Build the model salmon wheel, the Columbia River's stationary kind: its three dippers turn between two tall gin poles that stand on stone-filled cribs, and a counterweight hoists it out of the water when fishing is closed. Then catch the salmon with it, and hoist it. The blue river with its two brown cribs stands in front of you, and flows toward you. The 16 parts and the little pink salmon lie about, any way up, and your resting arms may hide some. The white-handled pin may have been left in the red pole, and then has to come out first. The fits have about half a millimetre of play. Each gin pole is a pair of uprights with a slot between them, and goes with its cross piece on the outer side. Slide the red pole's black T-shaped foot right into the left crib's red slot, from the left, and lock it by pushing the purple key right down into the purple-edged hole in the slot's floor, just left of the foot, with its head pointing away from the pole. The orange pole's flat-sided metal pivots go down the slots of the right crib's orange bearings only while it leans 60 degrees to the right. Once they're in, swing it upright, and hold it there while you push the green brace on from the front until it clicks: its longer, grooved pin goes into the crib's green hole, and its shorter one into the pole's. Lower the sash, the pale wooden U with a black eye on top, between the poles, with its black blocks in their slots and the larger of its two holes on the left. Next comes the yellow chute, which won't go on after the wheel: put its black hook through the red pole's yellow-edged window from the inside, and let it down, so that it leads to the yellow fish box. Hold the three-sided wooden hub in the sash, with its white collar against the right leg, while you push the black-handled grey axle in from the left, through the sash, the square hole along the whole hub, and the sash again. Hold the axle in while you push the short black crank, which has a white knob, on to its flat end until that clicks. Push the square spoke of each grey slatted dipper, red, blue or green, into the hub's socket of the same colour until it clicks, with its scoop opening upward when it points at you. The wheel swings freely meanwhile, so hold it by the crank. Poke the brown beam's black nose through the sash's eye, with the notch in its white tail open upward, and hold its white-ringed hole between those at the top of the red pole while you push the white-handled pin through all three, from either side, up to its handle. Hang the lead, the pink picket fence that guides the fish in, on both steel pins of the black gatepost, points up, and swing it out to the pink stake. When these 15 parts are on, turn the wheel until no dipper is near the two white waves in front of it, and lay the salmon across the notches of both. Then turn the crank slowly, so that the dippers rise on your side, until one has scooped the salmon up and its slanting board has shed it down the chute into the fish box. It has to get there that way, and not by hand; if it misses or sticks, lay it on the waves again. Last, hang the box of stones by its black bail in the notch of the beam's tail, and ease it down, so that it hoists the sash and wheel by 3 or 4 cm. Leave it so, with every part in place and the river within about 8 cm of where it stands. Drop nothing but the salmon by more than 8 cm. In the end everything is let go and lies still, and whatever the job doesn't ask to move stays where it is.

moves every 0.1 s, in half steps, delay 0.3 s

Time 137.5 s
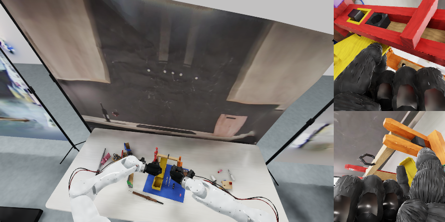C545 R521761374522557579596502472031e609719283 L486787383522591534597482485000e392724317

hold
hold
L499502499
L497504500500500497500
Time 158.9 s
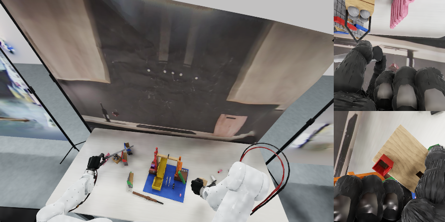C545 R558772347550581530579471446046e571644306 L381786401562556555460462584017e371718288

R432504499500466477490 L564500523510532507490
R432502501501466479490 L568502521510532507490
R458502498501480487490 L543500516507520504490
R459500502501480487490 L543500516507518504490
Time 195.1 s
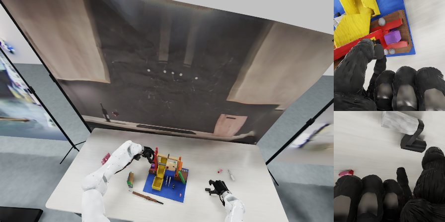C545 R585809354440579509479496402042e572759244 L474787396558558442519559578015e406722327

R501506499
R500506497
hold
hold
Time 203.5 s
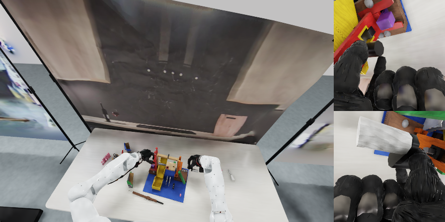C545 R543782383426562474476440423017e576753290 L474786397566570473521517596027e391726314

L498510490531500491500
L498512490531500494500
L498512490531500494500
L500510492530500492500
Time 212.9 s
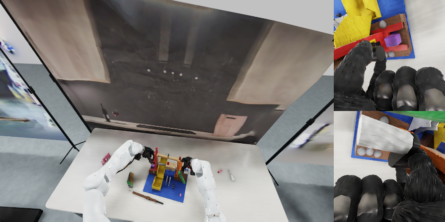C545 R529788382425562477478444420016e569757288 L474788396557556441515564576017e408723327

R494500500
R494500500
R494500500
R494500500 L503500500
R493500502
R493500502 L503500500
R492500500 L506500500
R492500500 L506500500
R492500500 L507500498
R492500500 L507500498
R492500500 L506500500
R492500500 L504500498
R492500500 L506500497
R492500500 L506500497
R492500500 L506500497
R492500500 L506500497
R492500500 L506500497
R492500500 L504500498
R492500500 L504500498
R492500500 L507500498
R490500499 L508500497
R489500500 L508500497
R489500500 L511500497
R489500500 L511500497
R489500500 L511500497
R489500500 L510500496
R489500500 L510500496
R489500500 L510500496
R489500500 L510500496
R489500500 L510500496
R489500500 L510500496
R489500500 L510500496
R489500500 L510500496
R492500500 L508500497
R493500499 L506500497
R496500499 L503500497
R497500497 L501500499
R500500497 L499500499
R503500497 L496500502
hold
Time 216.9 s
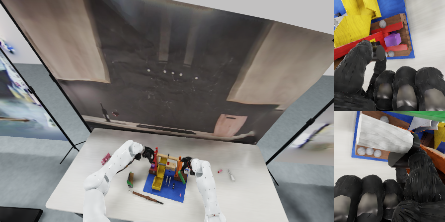C545 R528788382425562477478444420016e569757288 L474788396558557441515564576017e408723327

hold
hold
hold
hold
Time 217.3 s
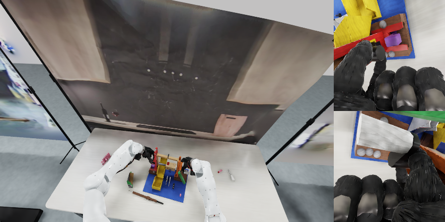C545 R528788382425562476479444420016e569757287 L474788396557556441516564575017e408723327

hold
R500500500501500501522
R500500500501500501522
R500500500500500500515
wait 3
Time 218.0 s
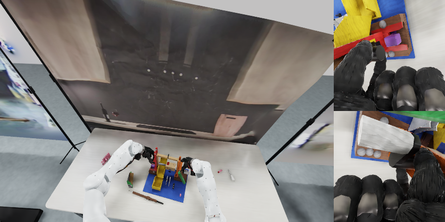C545 R529788382425562477479444420027e569757287 L474788396557556440516564575017e408723327

hold
R516486507
R533472512
R555464509499504504500
R562464501495508509500
R542480499494506506500
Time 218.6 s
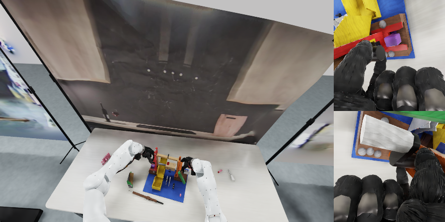C545 R530787382425561476480444420029e570757288 L474788396557556441516564575017e408723327

R535488489492508509500
R532494478489510514500
R541496478490514513500
R525500485493508507500
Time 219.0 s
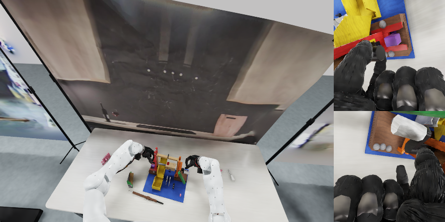C545 R539781382421557477480440423029e574755288 L474788396557556441516564575017e408723327

R520500488494506506500
R517498488493506507500e522494488
R518500487493508507500e525492485
R520504488494506503500
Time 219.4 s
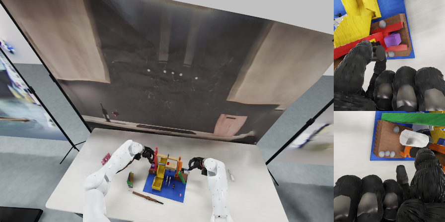C545 R545780379416550478480434427029e576755286 L474788396557556441516564575017e408723327

R514502488496504504500
R513498490494504506500
R513500490494504506500
R513500493496504504500e518492490
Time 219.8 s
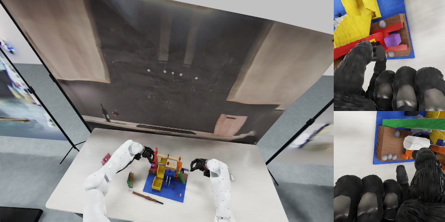C545 R548780376413545480480431431029e579754284 L474788396557556441516564575017e408723327

R508502494e517494491
R506504497
R499504499
hold
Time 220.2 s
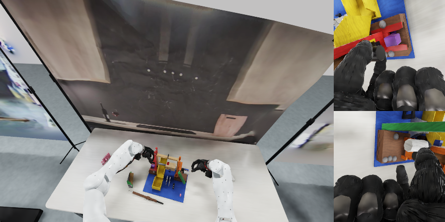C545 R550779375411541481481428433029e581753283 L474788396557556441516564575017e408723327

hold
R484512496
R473520494
R472518492
R476512493
R477510495
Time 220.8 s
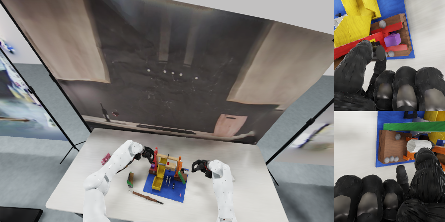C545 R549781375411542481480428433029e581753282 L474788396557556441516564575017e408723327

R477510495
R482508496
R484506496e504500493
R486506495e504500493
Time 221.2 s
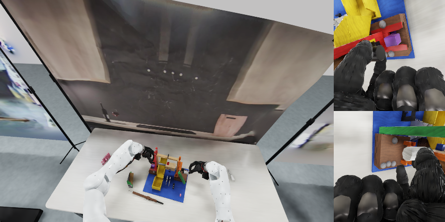C545 R544783374411542481480428434029e579755281 L474788396557556441516564575017e408723327

R489506495
R487506496
R489504497
R494502497
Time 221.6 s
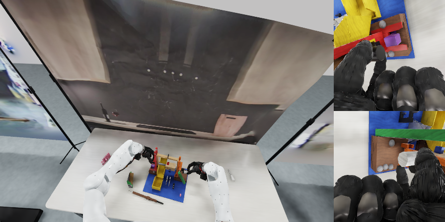C545 R541784373411541481481428434029e579755280 L474788396557556441516564575017e408723327

hold
hold
R497500500500502500468
R497500500500502500468
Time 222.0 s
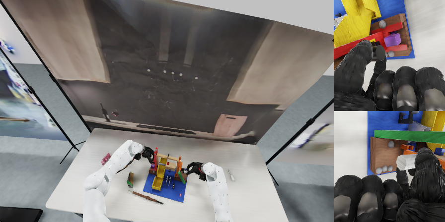C545 R540785373411542481481428434029e579756279 L474788396557556441516564575017e408723327

R499500499501500501489
R500500500501500501489
R500500500500500500489
hold
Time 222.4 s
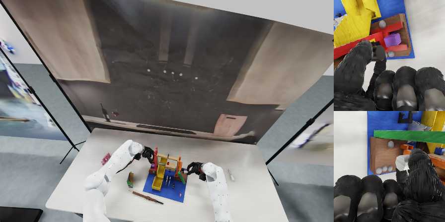C545 R540785373411542482480428434017e579756279 L474788396557556441516564575017e408723327

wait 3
L500500500500500500522
L500500500500500500522
L500500500500500500515
hold
hold
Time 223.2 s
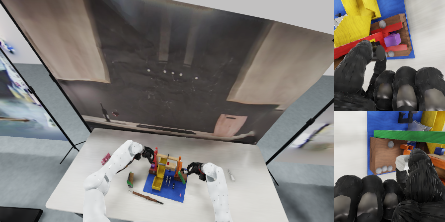C545 R540785373411542482480428434017e579756279 L474788396557556441516564575022e408723327

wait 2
L486484514
L471470530
L453470538507500510500
L444480535515502519500
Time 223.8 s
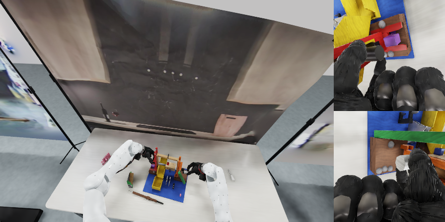C545 R540785372411542482480428434017e579756279 L473787396557556440516564575029e408722327

L444498518519504529500
L448510505520504531500
L455516498520504531500
L453518497522504532500
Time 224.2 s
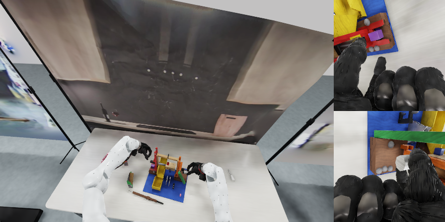C545 R540785372411542482480428434017e579756279 L463783403551565444510560579029e406719328

L456516497522506532500
L456516497520506531500
R499514499 L455518498520504531500
R498530496 L455520495522504532500
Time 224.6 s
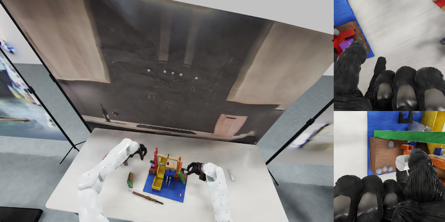C545 R540785372411542482480428434017e578756279 L453787404532583455499548588029e400717326

R500540503 L456520494522506532500
R503540511 L457520495520506531500
R506528522 L456520497520504531500
R508520532 L455522495520504531500e490514487
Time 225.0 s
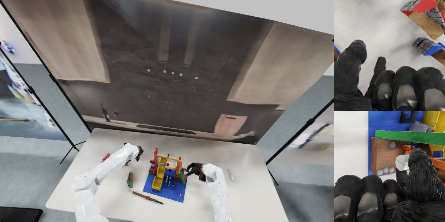C545 R540788372411542482480428433016e578756279 L443790404510594469492532594029e396716323

R508508524 L476516493510504518500e494514489
R503498511 L480518489507502515500
R500496503 L474512498513502518500
L473518494512502520500
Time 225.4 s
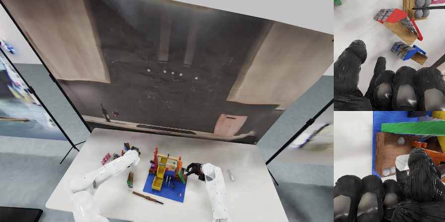C545 R541794376411541481480427434016e576756281 L434793404489598483490516598029e393716321

L484514493506502511500
L490510493504502507500
L487508496506502508500
L484510496506500511500
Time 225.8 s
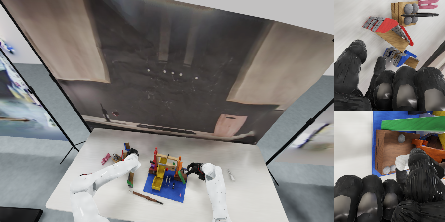C545 R541794377411541481480428434016e576756282 L429795404477597491489507599029e393718320

L487510496504500510500
L490510496506502508500
L489510497506502508500
L490510496503502508500
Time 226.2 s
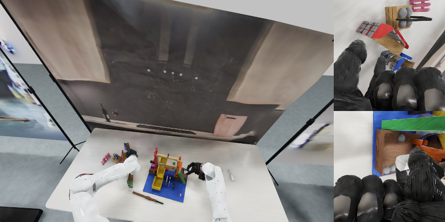C545 R541794377411542481480428434016e576756282 L426796404472596495489502599030e393718320

L496506496
L500504497
hold
hold
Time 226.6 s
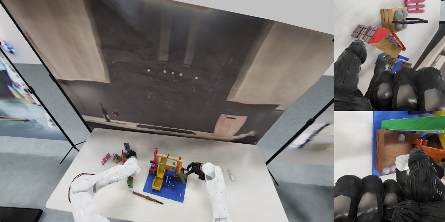C545 R541794377411542481480428434016e576756282 L424797404466594499491497600030e393719320

L496520499501500499486
L491532497501500499486
L489534495500500500494
L493528496
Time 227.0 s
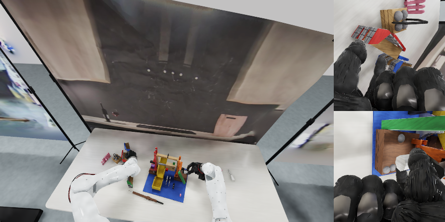C545 R541794377411542481480428434016e576756282 L424798404466594500491497600028e393719320

L494524497
L494520497
L494518497
L496514499
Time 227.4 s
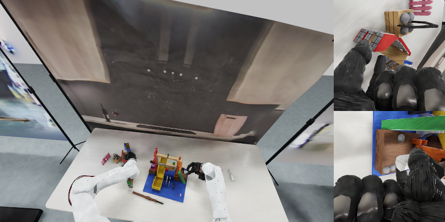C545 R541794377411542481480428434016e576756282 L422803404466594500491496600019e393721319

L497514497
L496516499
L497516497
L499510499
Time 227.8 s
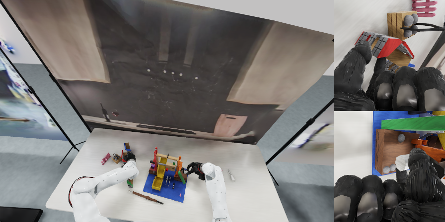C545 R541794377411542482480428434016e576756282 L421806404466594500491496600019e394723319

L501504499
hold
hold
hold
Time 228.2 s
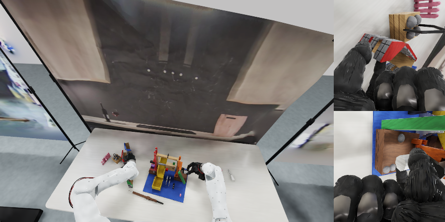C545 R541794377411542482480428434016e576756282 L420808404466594500491496600019e394723319

hold
hold
L501502499499500499483
L501502499499500499483
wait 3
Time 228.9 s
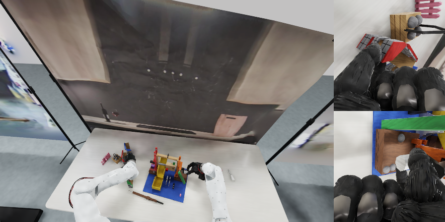C545 R541794377411542482480428434016e576756282 L420808403466594500491497600001e394723319

L499492501
L499484501
L500464503
L500452503
L500442506
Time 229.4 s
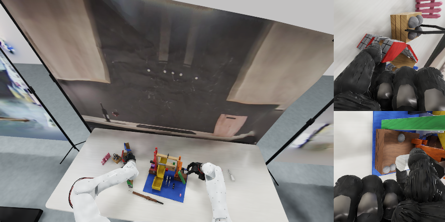C545 R541794377411542482480428434016e576756282 L420808403466594499491498600000e394723319

L500438506
L500458506
L502482504
hold
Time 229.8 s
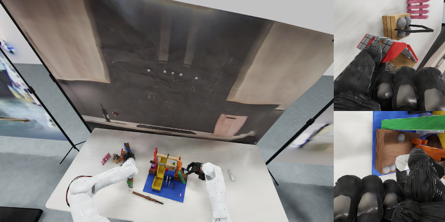C545 R541794377411542482480428434016e576756282 L420800403466594499491498600000e391719318

hold
L521466473498500490500
L541436445494500478500
L551414438495500470500
L548412438497500472500
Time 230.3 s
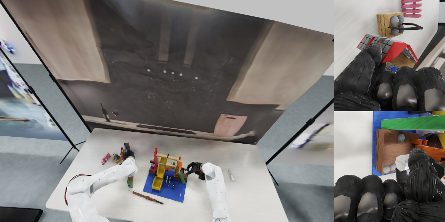C545 R541794377411542482480428434016e576756282 L421796402467595499491498600000e389717317

L551416435495500470500
L554418435494500469500
L550436445497500472500
L546452452497500475500
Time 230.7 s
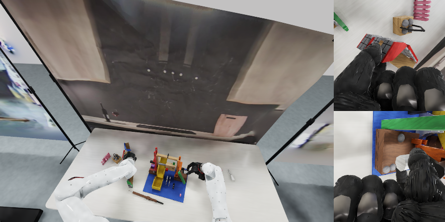C545 R541794377411542482480428434016e576756282 L431781389486599493491506599000e381711311

L541466454495500476500
L546476455495500473500
L550484454494500472500
L540490461494500478500
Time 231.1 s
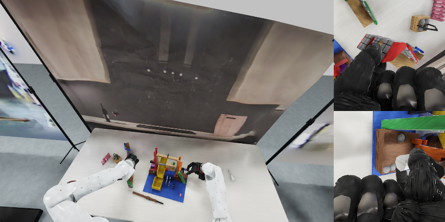C545 R541794377411542482480428434016e576756282 L441770377506599488492512599000e376707305

L542496462495500476500e494516480
L550500459494500472500e492520479
L540502464494500478500
L542502468492500476500
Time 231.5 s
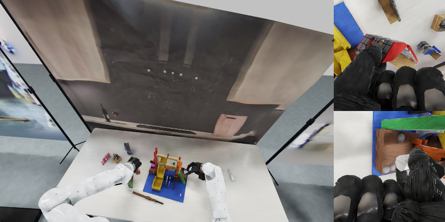C545 R541794377411542482480428434016e576756282 L450767369524596484495517598000e374708301

L553500465491498469500
L538500475495498479500
L541502478494500478500
L556500473491500469500
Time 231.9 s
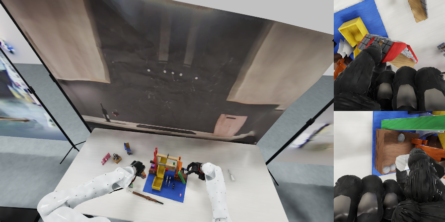C545 R541794377411542482480428434016e576756282 L460767361542588479499523597000e373710298

L539502479495500479500
L542502482495500479500
L558500483491500469500
L569504483489502462500
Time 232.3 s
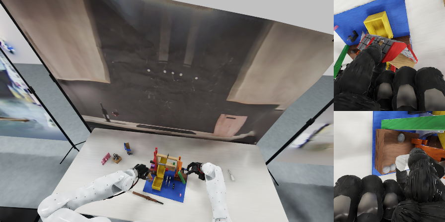C545 R541794377411542482480428434016e576756282 L469767357557578476503527596000e373713297

L568506490491500463500
L538506495494498480500
L535504498493500482500
L541500503494500478500
